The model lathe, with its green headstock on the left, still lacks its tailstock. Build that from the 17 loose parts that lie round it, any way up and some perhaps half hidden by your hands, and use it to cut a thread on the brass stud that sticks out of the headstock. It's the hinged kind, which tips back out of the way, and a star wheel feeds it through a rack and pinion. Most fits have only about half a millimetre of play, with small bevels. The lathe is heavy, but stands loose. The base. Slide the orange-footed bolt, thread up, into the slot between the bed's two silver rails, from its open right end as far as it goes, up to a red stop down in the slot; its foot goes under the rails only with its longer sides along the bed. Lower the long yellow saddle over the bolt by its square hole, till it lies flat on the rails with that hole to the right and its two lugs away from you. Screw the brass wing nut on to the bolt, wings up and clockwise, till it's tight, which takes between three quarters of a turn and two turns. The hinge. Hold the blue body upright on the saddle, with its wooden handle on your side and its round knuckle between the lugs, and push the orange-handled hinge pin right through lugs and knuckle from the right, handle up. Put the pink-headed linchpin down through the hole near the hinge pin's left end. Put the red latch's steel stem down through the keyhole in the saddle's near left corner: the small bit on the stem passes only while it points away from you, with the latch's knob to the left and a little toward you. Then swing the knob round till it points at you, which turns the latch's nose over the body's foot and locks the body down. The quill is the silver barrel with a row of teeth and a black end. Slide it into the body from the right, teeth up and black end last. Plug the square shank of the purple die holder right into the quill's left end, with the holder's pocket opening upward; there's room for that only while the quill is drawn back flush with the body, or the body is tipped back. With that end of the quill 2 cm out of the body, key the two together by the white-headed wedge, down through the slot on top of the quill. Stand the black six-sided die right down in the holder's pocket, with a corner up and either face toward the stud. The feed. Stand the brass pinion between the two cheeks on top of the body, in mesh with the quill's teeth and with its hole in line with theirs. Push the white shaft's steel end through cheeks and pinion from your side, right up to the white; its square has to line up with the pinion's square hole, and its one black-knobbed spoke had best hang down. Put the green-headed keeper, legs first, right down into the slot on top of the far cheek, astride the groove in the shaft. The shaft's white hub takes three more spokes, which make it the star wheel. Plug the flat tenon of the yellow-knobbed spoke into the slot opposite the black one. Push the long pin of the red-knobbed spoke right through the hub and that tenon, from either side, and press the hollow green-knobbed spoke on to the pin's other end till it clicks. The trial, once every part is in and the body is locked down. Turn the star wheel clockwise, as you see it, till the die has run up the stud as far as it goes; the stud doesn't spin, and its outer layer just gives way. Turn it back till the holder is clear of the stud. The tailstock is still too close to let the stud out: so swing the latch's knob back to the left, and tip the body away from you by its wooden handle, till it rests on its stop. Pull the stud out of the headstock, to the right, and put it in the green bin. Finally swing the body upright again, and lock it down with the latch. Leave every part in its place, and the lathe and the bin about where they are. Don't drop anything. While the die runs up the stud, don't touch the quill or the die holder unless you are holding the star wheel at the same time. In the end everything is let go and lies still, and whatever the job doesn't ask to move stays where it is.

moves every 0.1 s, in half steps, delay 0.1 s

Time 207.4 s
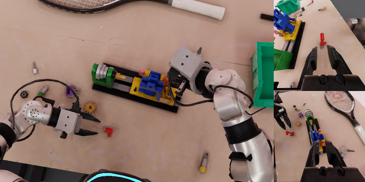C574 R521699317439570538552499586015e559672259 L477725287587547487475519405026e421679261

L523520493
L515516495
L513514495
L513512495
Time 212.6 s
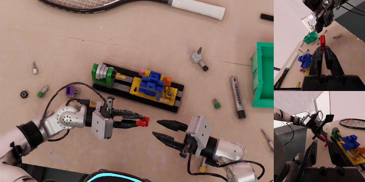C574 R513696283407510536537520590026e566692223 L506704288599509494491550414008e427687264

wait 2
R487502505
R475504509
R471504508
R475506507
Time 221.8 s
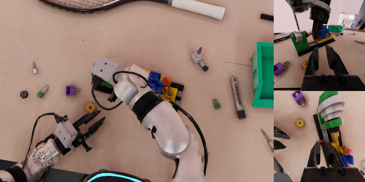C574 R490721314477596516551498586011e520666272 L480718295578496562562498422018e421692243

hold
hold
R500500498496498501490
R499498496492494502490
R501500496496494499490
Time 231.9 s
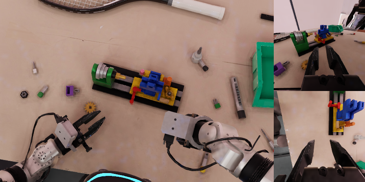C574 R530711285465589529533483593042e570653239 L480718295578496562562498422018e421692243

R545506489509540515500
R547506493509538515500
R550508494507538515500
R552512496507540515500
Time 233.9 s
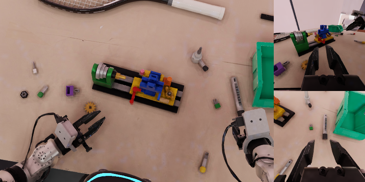C574 R571721293494572569598489519042e573657228 L480718295578496562562498422018e421692243

R516512507501510504500
R514512507501510504500
R514510507500508502500
R511506502500506502500
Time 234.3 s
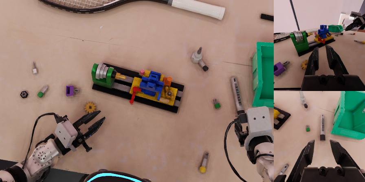C574 R573723295496571570598491515042e573658230 L480718295578496562562498422018e421692243

R506506499
R504504497
R504504497
R502504498
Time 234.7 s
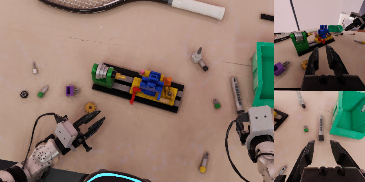C574 R574723295497571570599491514042e573659230 L480718295578496562562498422018e421692243

R502504498
hold
hold
hold
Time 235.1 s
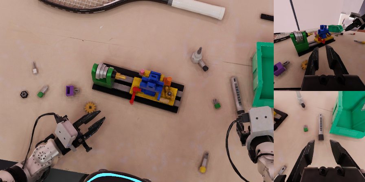C574 R574723295497571570599491513042e573659230 L480718295578496562562498422018e421692243

hold
R500514508498500502500
R498528519499500504500
R499522516
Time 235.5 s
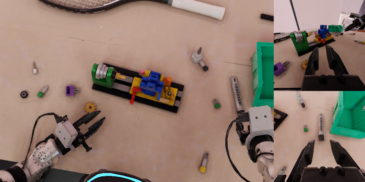C574 R573726296495572569599493514042e573660232 L480718295578496562562498422018e421692243

R506518517501504504500
R507516515
R504520518499502504500
R504512511
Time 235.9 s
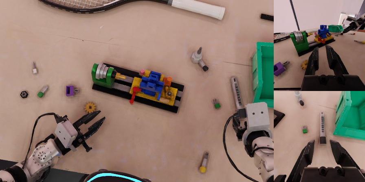C574 R573729299494572569599496513042e572664236 L480718295578496562562498422018e421692243

R506510509
R505510507500502502500
R502510510
R502510510
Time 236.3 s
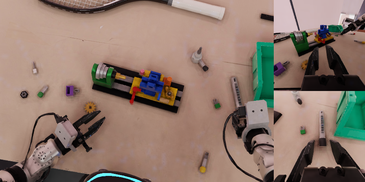C574 R573731300494572569599497512042e572666237 L480718295578496562562498422018e421692243

R502510510500500502500
R504510509
R505504505
R505500503
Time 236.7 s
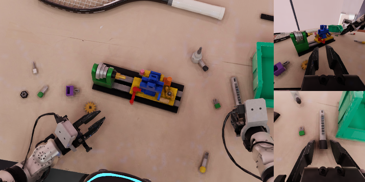C574 R573734302493572569599498512042e571668239 L480718295578496562562498422018e421692243

R504498499500502500460
R504498499500502500460
R502498500500500500472
R502498500500500500481
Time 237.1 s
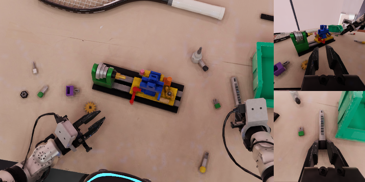C574 R573733302493572569599499512020e571668239 L480718295578496562562498422018e420691244

R502498500500500500481
R502498500500500500481
R502488500 L514492507496508511500
R500476498 L529484514492518522500
R498456498 L543476520490526531500
R494442499 L545478520488524531500
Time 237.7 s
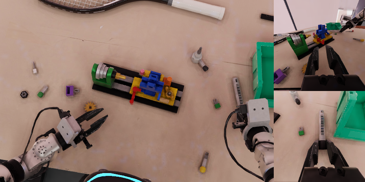C574 R574731301493572569599499512020e572666238 L483715297583504556556503417018e419688247

R484444501500486502490 L544480518486524531500
R470456504500474502490 L544482516486524533500
R460468506500462502490 L540482516486524533500
R459474508502456500490 L538484517487524535500
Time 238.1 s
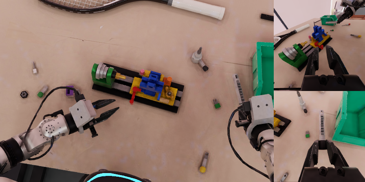C574 R572723301486572568598500519020e572661236 L490711301588523542542508410018e419680257

R461478508502454500490 L536482517485524536500
R465478509504454499490 L534482518485524536500
R459480510504454499490 L534484518485524536500
R462480512504454499490 L531486522487522535500
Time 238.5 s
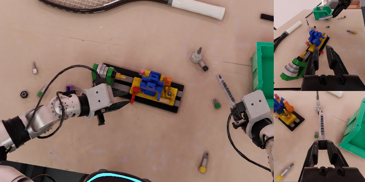C574 R565720302468572562590502544020e572661237 L498706304587543526524510403018e424675267

R462484512504454499490 L529484525487520535500
R464486511506454499490 L527482525487520535500
R464486511506454499490 L528480527489520537500
R464486511506454499490 L527480531491520536500
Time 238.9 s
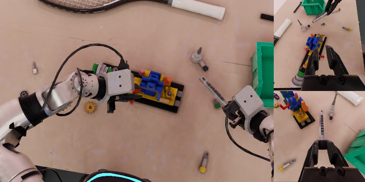C574 R558718302450571550573503569020e570663242 L506702307578563506504505400018e436670279

R464488511506454499490 L525478534491520536500
R465490511506454499490 L526476536491520536500
R478490511504470499490 L512484528496510523500
R478490511504470499490 L498490523500500512500
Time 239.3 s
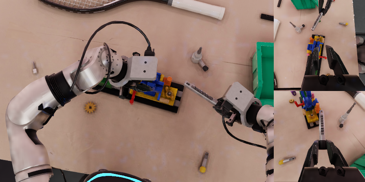C574 R553718303440570538555502584020e568666247 L511699310565575492490499401018e448664285

R475492509504466499490e480526531 L493490514
R475494509506472501490e483524526 L502486510
R485496509506476499490 L504484509
R485500505504478499490 L504484509
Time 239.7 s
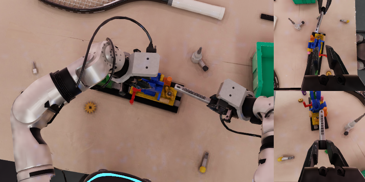C574 R549717304433569528540502592020e565669252 L510700311562578492490497401018e451663286

R481504508504476499490 L504486507
R489500506504484499490 L505490503
R489500504502490498490 L502492502
R489498504
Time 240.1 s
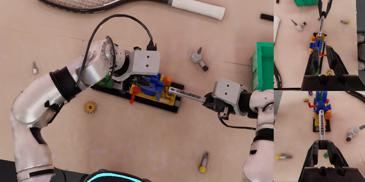C574 R546718305430569521529501596020e562672256 L511698312563578493491499400018e451662286

R481500506
R481498506
R487498505
R493496504
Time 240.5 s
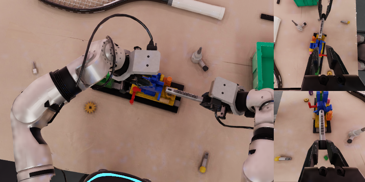C574 R543718305430569519528501596020e562672256 L511698312563578493491499400018e451662286

R499496504
R499496504
R499496504
R495496503
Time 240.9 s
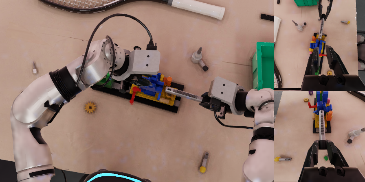C574 R544718306430569520529501596020e562672256 L511698312563578494491499400018e451662286

R496496501
R496498501
hold
hold
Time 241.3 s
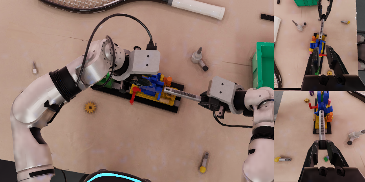C574 R543718306430569519527501596020e562672256 L511698312563578494491499400018e451662286

hold
hold
R496500501
R492498502500502498490
R488498502
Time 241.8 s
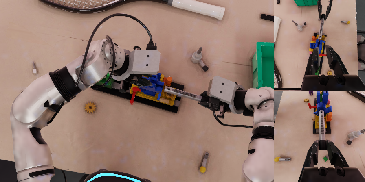C574 R543718306431569520528500596020e562671256 L511698312563578494491499400018e451662286

R490500500
R490502502
R492500502
R494500501
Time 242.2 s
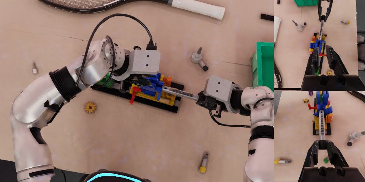C574 R541718306431570520528501596020e562670256 L511698312563578494491499400018e451662286

R496498501
hold
hold
R492498502
R487498505
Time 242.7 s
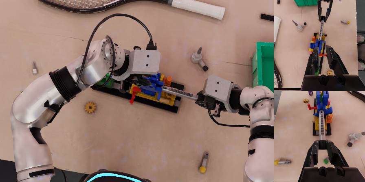C574 R541718306432570520528501596020e562670256 L511698312563578494491499400018e451662286

R483498506
R487500505
R485500505
R485498505
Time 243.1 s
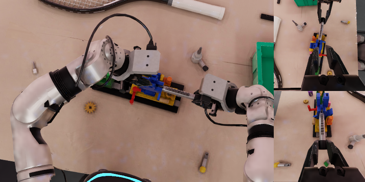C574 R539718307432570520528501596020e562670256 L511698312563578494491499400018e451662286

R481498506
R483500506
R483500506
R481500506
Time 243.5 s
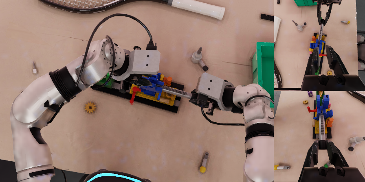C574 R536718308432570520528501596020e561669257 L511698312563578494491499400018e451662286

R481500506
R483498506
R483500506
R483500506
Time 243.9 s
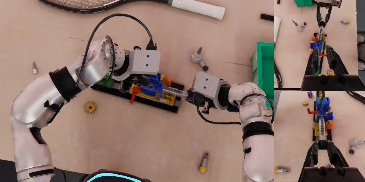C574 R534718308432570520528501596020e561669257 L511698312563578494491499400018e451662286

R479500506
R485500505
R483500506
R483500506
